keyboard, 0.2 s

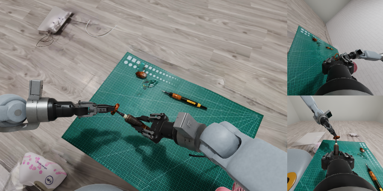R -35 662 198, -74 59 34, 42 0 91, 29. L -109 618 235, 96 27 12, 29 -81 -51, 25. Camera 762, -1 91 41, 100 1 0

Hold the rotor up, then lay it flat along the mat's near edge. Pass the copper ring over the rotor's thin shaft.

R> x29 L> d7 f4 s3 x25
